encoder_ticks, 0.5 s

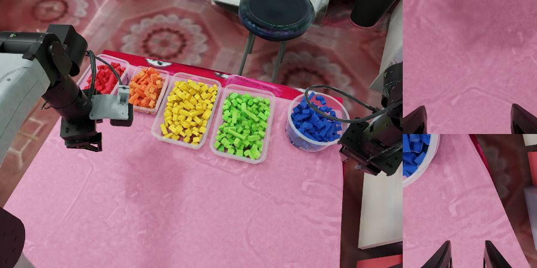R joints -12 106 96 -77 2 22, 348 -312 158, 5 -4 -100, -57 -82 1, 28. L joints 2 110 101 -82 5 77, 359 229 157, -1 -9 -100, -97 -25 3, 69. Camera 104 -23 702, 45 4 -89, 10 -100 0
1908,3251,3145,1170,2066,2301,28,2075,3299,3202,1113,2104,2929,69

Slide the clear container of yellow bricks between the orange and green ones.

1908,3251,3145,1170,2066,2301,28,2075,3291,3203,1113,2101,2928,70
